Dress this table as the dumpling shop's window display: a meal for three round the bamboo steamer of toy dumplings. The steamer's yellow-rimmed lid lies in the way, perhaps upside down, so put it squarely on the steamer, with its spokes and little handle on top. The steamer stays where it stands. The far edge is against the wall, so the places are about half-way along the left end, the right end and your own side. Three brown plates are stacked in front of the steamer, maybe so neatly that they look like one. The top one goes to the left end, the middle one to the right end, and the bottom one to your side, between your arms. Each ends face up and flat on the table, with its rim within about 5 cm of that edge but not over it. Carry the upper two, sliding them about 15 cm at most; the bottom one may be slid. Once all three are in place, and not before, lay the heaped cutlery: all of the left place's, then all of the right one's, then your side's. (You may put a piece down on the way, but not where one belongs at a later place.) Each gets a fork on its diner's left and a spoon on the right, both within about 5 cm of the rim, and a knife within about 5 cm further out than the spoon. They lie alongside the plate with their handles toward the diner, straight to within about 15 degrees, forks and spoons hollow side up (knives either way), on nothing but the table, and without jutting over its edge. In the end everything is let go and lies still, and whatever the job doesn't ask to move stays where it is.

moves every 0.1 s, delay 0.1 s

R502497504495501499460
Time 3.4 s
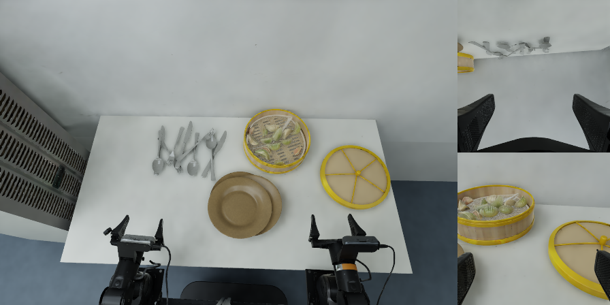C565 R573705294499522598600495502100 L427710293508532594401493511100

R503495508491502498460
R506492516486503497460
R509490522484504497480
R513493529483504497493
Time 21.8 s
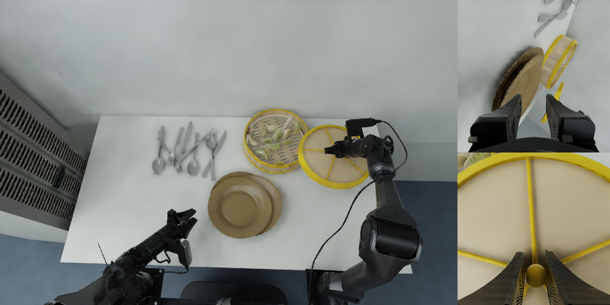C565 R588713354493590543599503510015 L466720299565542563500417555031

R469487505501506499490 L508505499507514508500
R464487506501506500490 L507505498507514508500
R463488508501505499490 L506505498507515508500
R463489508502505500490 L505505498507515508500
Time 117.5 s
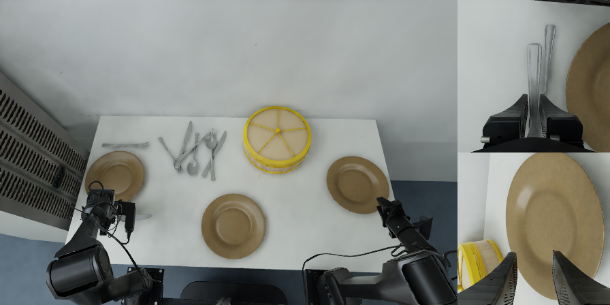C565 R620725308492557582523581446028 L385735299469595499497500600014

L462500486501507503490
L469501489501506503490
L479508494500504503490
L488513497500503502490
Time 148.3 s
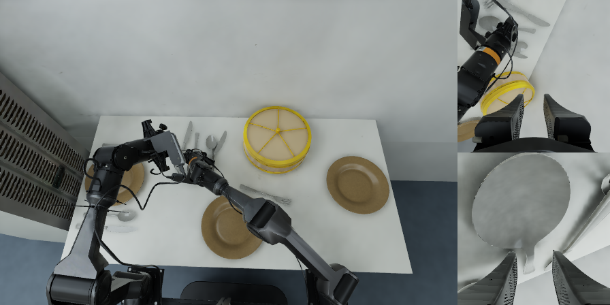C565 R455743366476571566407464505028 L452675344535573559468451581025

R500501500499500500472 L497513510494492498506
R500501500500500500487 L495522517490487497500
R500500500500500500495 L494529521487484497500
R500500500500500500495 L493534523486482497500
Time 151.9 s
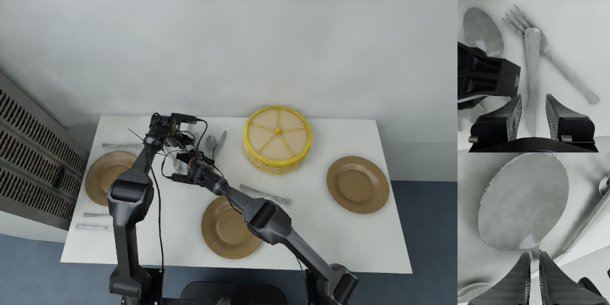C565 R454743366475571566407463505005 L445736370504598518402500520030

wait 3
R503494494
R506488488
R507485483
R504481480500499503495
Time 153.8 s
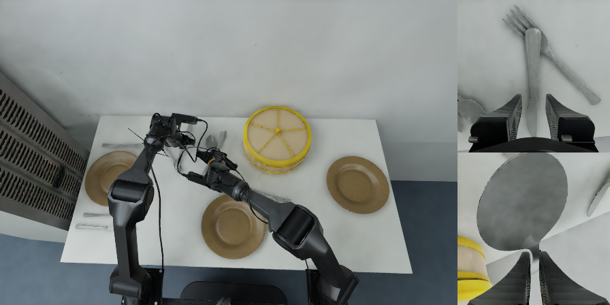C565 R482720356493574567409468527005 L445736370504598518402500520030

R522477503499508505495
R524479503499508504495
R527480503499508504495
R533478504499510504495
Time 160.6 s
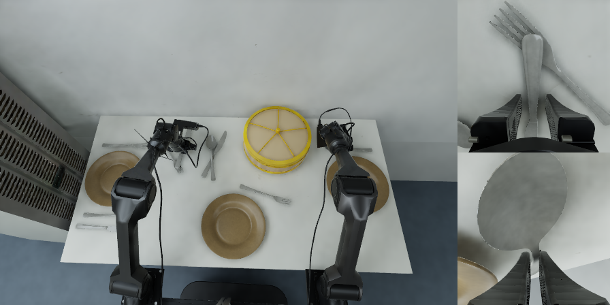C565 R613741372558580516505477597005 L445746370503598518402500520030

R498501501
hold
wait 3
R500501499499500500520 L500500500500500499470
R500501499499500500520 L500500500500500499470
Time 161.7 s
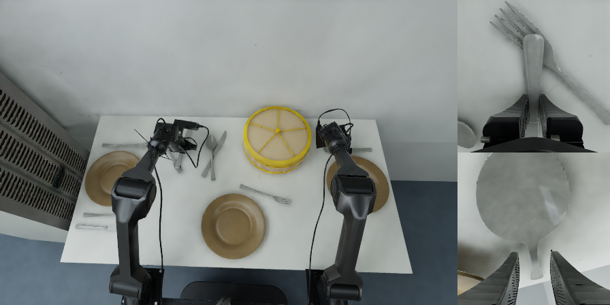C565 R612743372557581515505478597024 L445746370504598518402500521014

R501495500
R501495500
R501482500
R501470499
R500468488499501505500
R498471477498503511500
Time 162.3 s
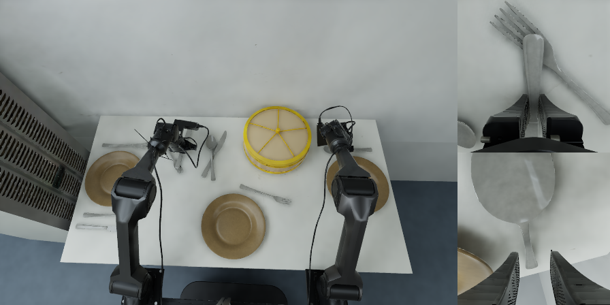C565 R612735372556581517504476597024 L445746370504598518402500521014

R491481467497505517500
R486491459496506521500
R487498468497504516500
R480500472498504515500
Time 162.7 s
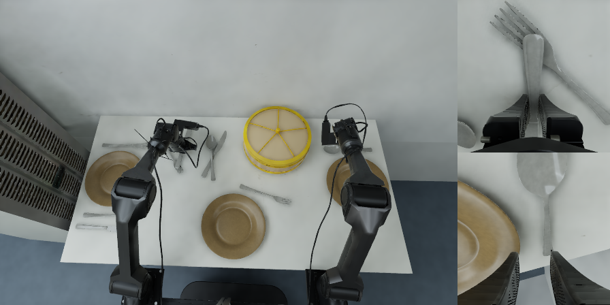C565 R608729362541590514513479597024 L445746370504598518402500521014

R473500473499503515500
R469499472499503516500
R465499475500503515500
R462500479501502514500
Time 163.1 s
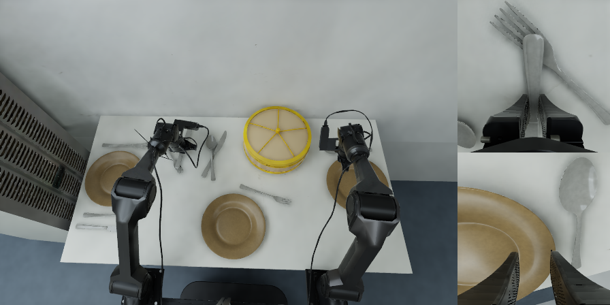C565 R599728353527596512520483596024 L445746370504598518402500521014

R459501480501502513500
R469502487501501509500
R468502488501502509500
R464503488501502509500
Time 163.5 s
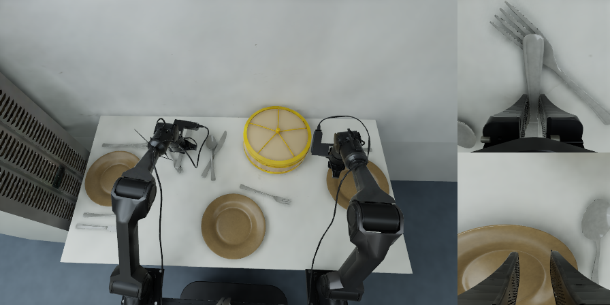C565 R588727348517598513521484596024 L445746370504598518402500521014

R459503485501502510500
R468503490501502508500
R468503490501502508500
R465504488500502508500
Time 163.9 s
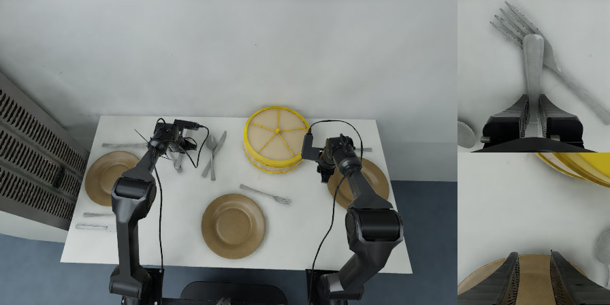C565 R577728344509599513523485596024 L445746370504598518402500521014

R459504485500502509500
R468503489500501507500
R469504489500502508500
R466505488500502509500
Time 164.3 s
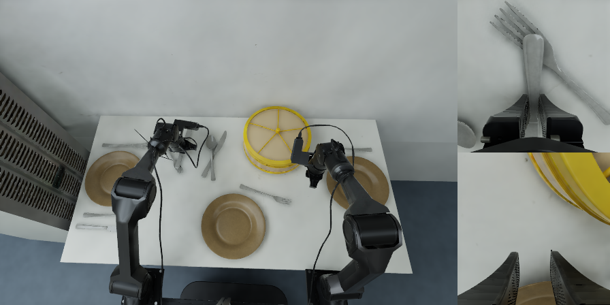C565 R566729340502599513524487596024 L445746370504598518402500521014

R460506485499502510500
R469504489499501508500
R469504488499502508500
R466505486499503509500
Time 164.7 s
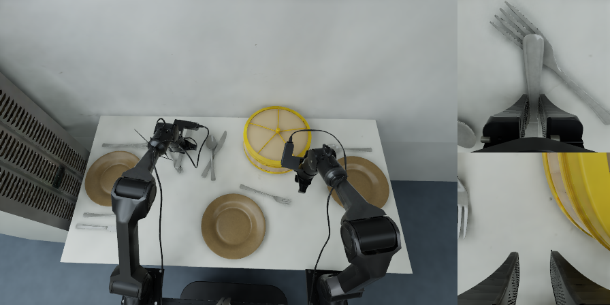C565 R555730336493599513526489596024 L445746370504598518402500521014

R460506483499503511500
R469505488499502509500
R469505488499503510500
R466506487499504512500
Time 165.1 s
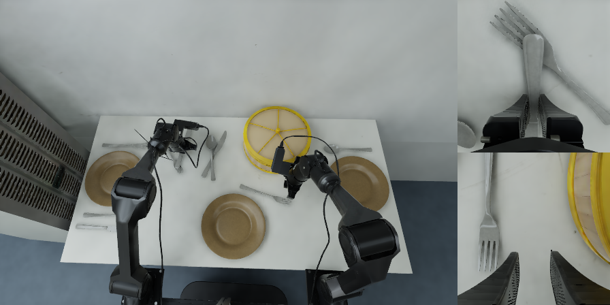C565 R545731331484598512528493596024 L445746370504598518402500521014

R461507484498504513500
R461511486498505514500
R466514489499505513500
R477512494500504510500
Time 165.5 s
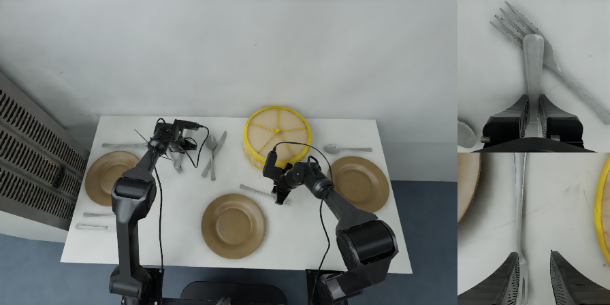C565 R532734326471595512533498595024 L445746370504598518402500521014

R488516498500503506500
R494520499499502503500
R497522499
R499518499
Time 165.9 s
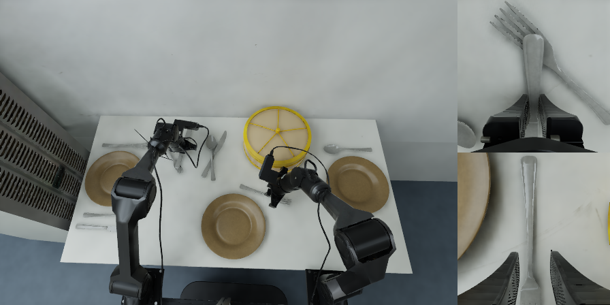C565 R529738326466593514535499594024 L445746370504598518402500521014

R500516499
R500515499
R500516499
R499516499
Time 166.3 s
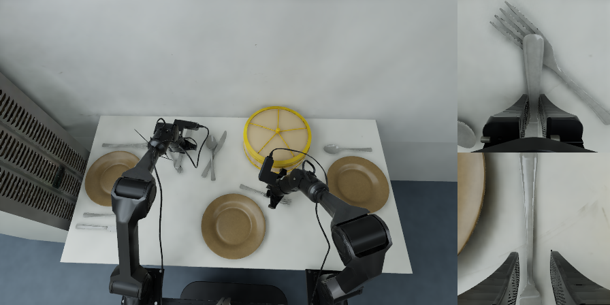C565 R529741326466593514535499594024 L445746370504598518402500521014

R499516498
R500515498
R500513498
R500510498
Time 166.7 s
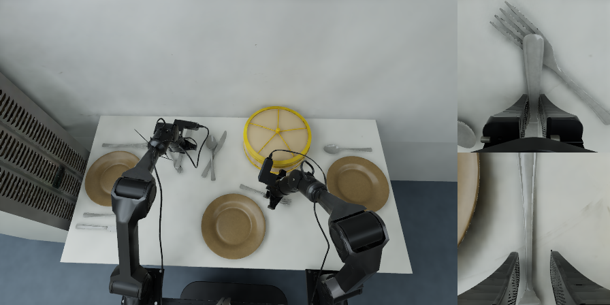C565 R529744326466593514535499594024 L445746370504598518402500521014

R500508498
R500507498
R501507498
R501506498
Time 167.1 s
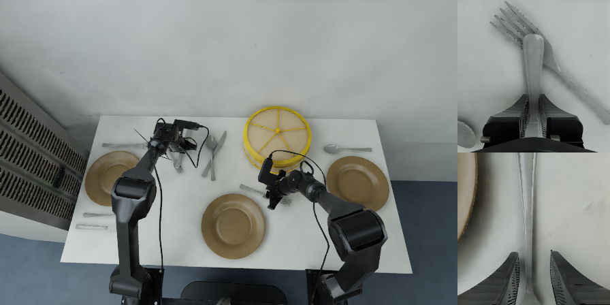C565 R529745326466593513535500594024 L445746370504598518402500521014

R500503499
hold
hold
hold
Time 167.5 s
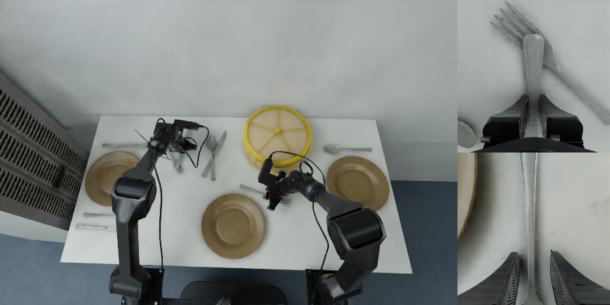C565 R529746326466593513535500594024 L445746370504598518402500521014

R500500500500500500476 L500486500
R500500500500500500476 L500473499
R500500500500500500490 L502463496499502500490
R500500500500500500495 L505453496501505500490
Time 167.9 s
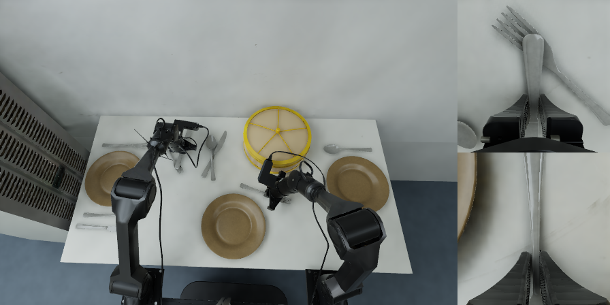C565 R529746326466593512535500594006 L445744368503599515402500521014

R500500500500500500495 L510459492502512499490
R500500500500500500495 L515469487503518498490
L518480480502523497490
L518489476501524497490
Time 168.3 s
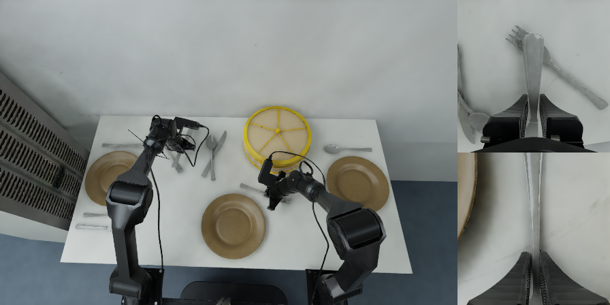C565 R529746326466593512535500594006 L447736363506599513407501536014

L515492475502525496490
L514492476504525496490
L512490475506525495490
L511489474506524495490
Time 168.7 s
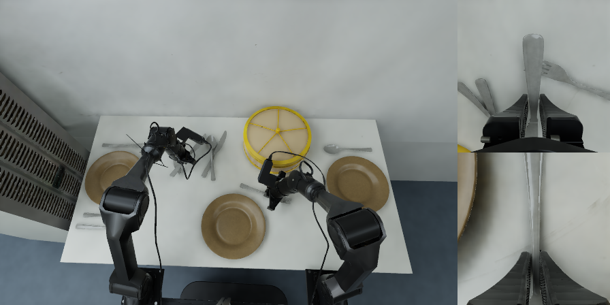C565 R529746326466593512535500594006 L450737353513599508418506557014

L510489473506524495490
L510488472506524495490
L511488471506524495490
L511489470506524496490
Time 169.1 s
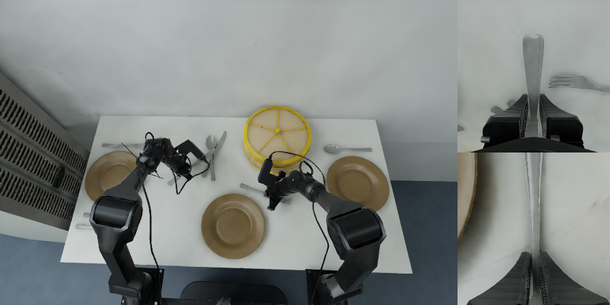C565 R529746326466593512535500594006 L453736340521598505440509579014

L513491471506524496490
L514493471506524496490
L515498475505522496490
L514502478505519496490
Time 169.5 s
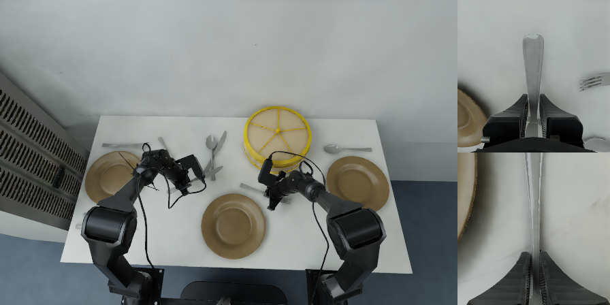C565 R529746326466593512535500594006 L456736329526597501463509593014

L510500489504512497490
L507504498504507498490
L506507503504503498490
L505509504503502499490
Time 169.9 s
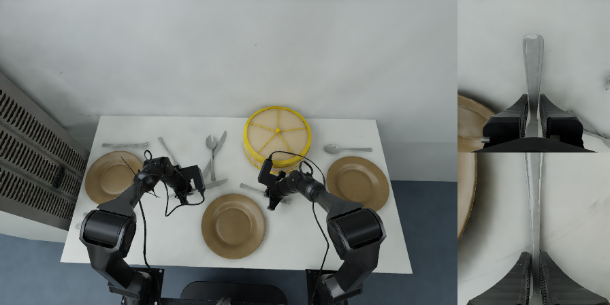C565 R529746326466593512535500594006 L458739325528596499474508596014

L505507504
L504506504
L503505504
L503506504
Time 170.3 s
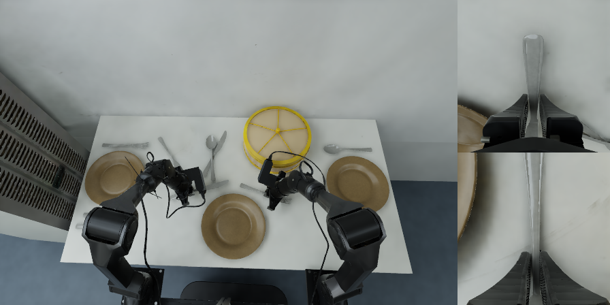C565 R529746326466593512535500594006 L458742325528596500475508596014

L503506504
L503506505
L503505505
L503503505
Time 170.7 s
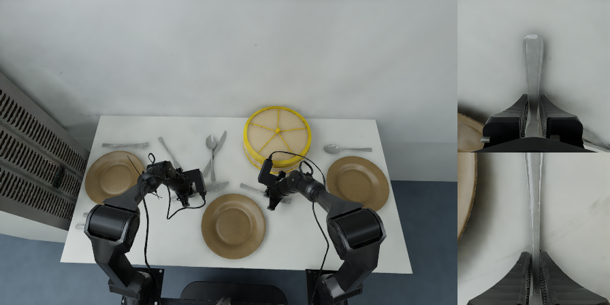C565 R529746326466593512535500594006 L458745325528596500475508596014

L503500504
L503498504
L503497504
L503497504
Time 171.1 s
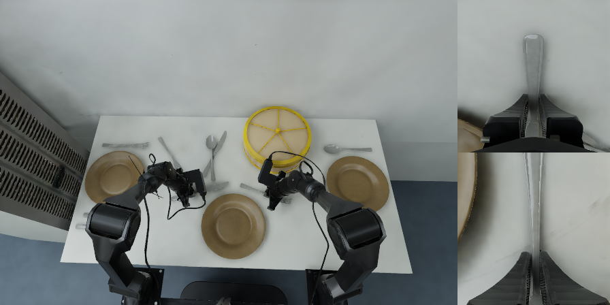C565 R529746326466593512535500594006 L458746325528596500475507596014

L503497504
L503497504
L502497503
L502498503
L501498503
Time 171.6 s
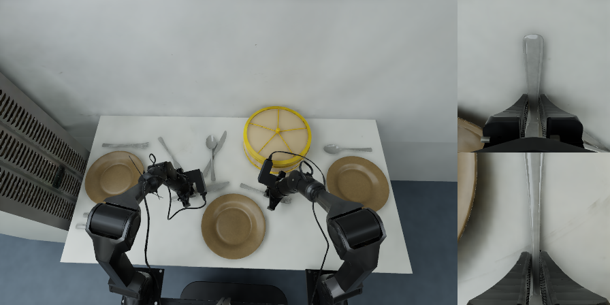C565 R529746326466593512535500594006 L459746325528596500475507597014

L501498503
L500498502
hold
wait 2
R500486500 L500499501501500500514
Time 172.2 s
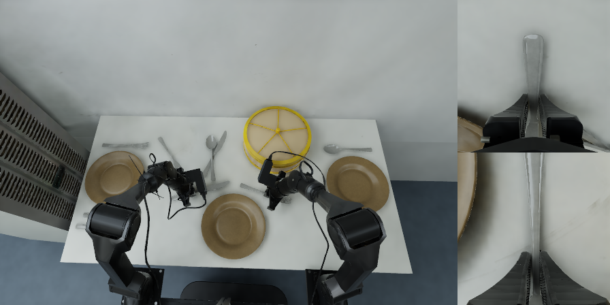C565 R529746326466593512535500594006 L459746325528596501475507597014

R501472499 L500499501501500500512
R508469498499507499495 L500500500500500500509
R515470497499512499495
R522478496498519499495 L500488499
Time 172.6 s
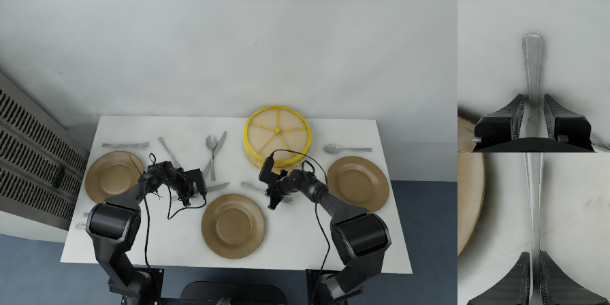C565 R531739325468594513541501591006 L459746326529596501475507597025

R528484494497522499495 L500476500
R530489491497524499495 L496466497502499499500
R530491491497525499495 L491462493503498499500
R529492491498524499495 L482464488507495499500
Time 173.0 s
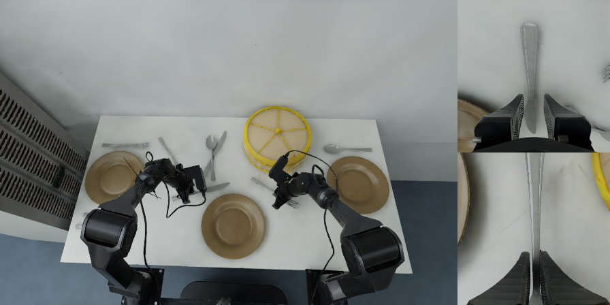C565 R539736321473595517563505577006 L460735327531595506475502597025

R529492492498524499495 L473469484510492499500
R521493496500517499495 L477483485506493500500
R521494496500517499495 L476486487509492499500
R524494495501519499495 L473483487512491499500
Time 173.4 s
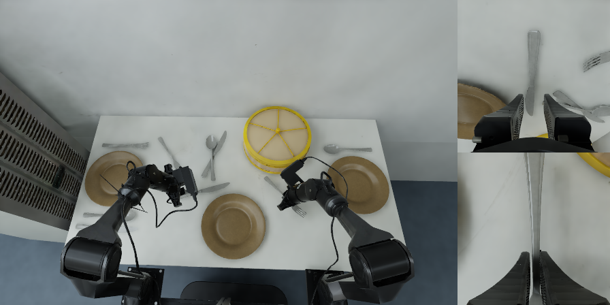C565 R547735318478596519579506561006 L453725323531593518468492595025

R528494495501523499495 L478488490509493499500
R530494495502525499495 L488495494504496500500
R529494495502526499495 L495502497
R529494495502526499495 L497504497
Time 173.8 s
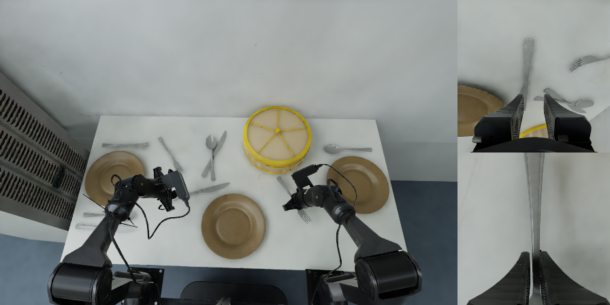C565 R555735314485596523593506537006 L448721321531591528464484592025

R529495495502525499495 L497505497
R530495495503525499495 L497505497
R530495496503525499495 L497504497
R530494497503525499495 L498502498
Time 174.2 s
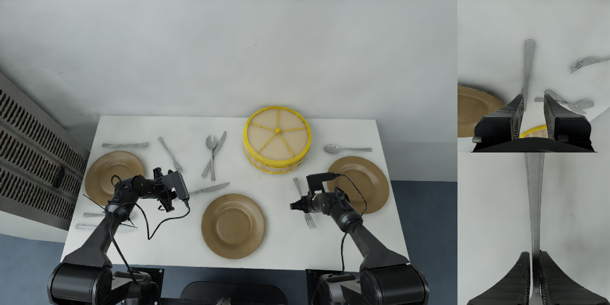C565 R564734310493596525599505509006 L448722321531591528464484592025

R530494498503525499495 L498501499
R530494497503525498495
R530495497502525498495
R530495497501525498495
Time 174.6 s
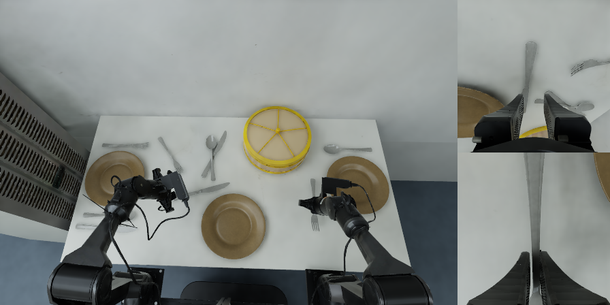C565 R572734308502596528598504481006 L448722320531591527463485592025

R530495496501525498495
R530495495500525498495
R531495495500525498495
R531495495500525498495
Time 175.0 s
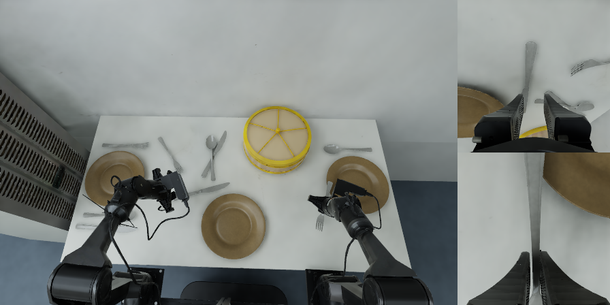C565 R581734306510596525589502454006 L448722320531591527463485592025

R530495496500525498495
R529495497501525497495
R529495496500525497495
R529497495500525497495
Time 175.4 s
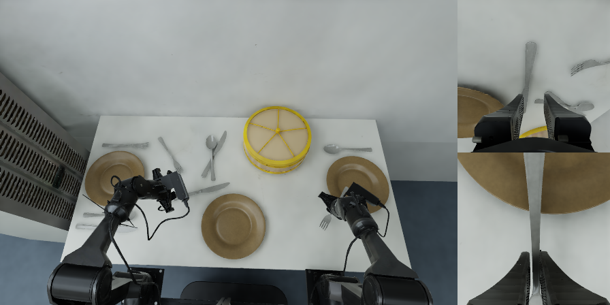C565 R588733304518596521572501431006 L448722320531591527463485592025

R529498494500525497495
R529498493500525497495
R529499492500526497495
R528499491500525497495
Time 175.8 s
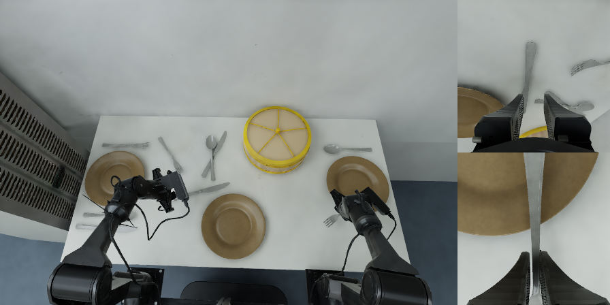C565 R595733301525596515550501413006 L448722320531591527463485592025

R527500490500525497495
R527500490500525497495
R527501489500525497495
R526502489500525496495
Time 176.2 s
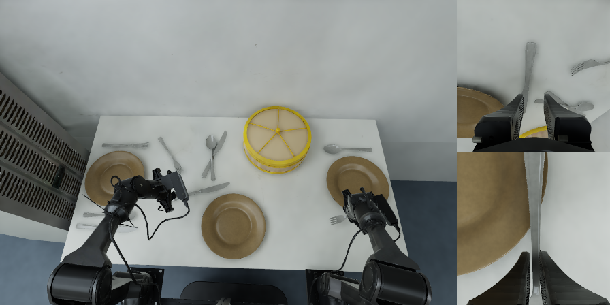C565 R602734298530595508524500403006 L448722320531591527463485592025

R524504489501522496495
R522505490501520496495
R517510493500513496495
R511514496500508497495
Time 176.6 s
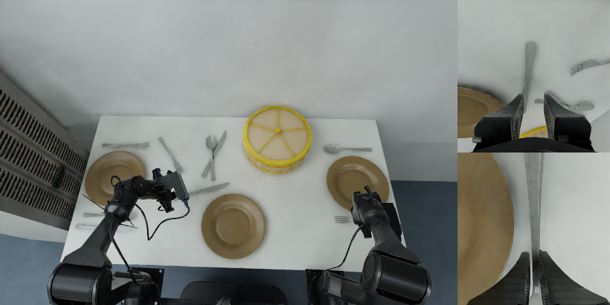C565 R607737295533594500501500400006 L448722320531591527463485592025

R508515497500504498495
R506514498
R505511498
R504510498
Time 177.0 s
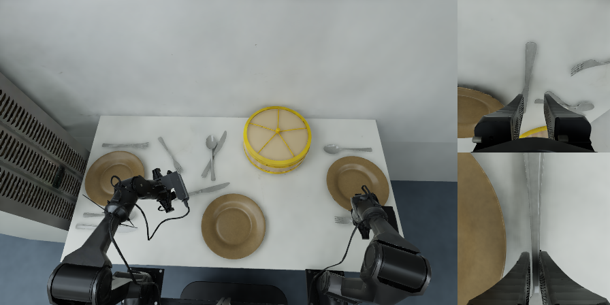C565 R608742295534594500497501400006 L448722320531591527463485592025

R504509499
R504508498
R503508498
R503506498
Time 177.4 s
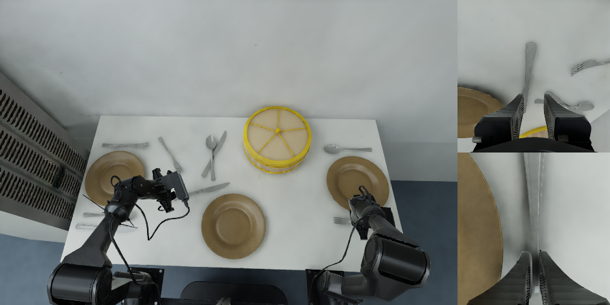C565 R608745295534594500497501400006 L448722320531591527463485592025

R503503498
R503501498
R503501498
R503501498
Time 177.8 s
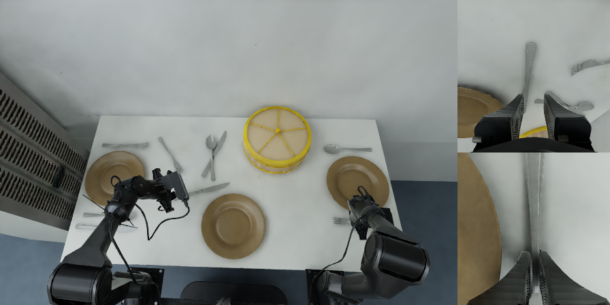C565 R608745295534594500497502400006 L448722320531591527463485592025

R503500498
R502500498
R502500498
hold
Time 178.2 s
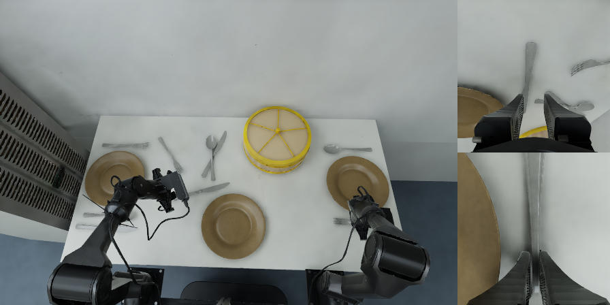C565 R609746294535594500497501400006 L448722320531591527463485592025

hold
hold
hold
R500500500500500500521
R500500500500500500521
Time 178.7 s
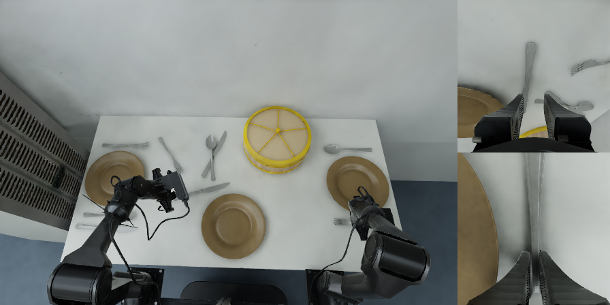C565 R609746294535594500497501400012 L448722320531591527463485592025

R500500500500500500514
hold
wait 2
R500486500
R500473500
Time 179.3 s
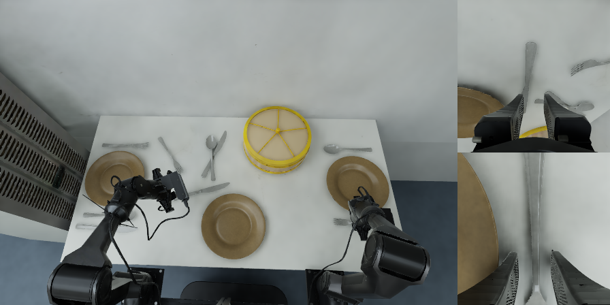C565 R609745294535594500498500400026 L448722320531591527463485592025

R492468504500494500500
R485469509500489501500
R476475513499482502500
R471479516499478503500
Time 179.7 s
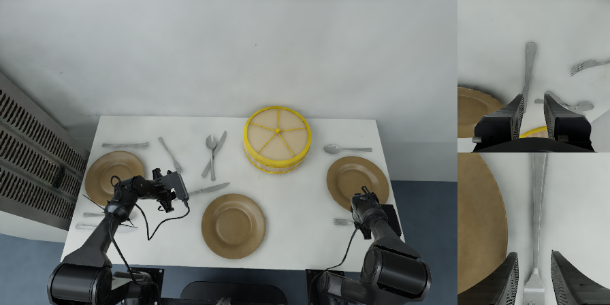C565 R606737295535594502508499400026 L448722320531591527463485592025

R468483516499476503500
R467485516500476503500
R466486515501476503500
R465487515501476503500
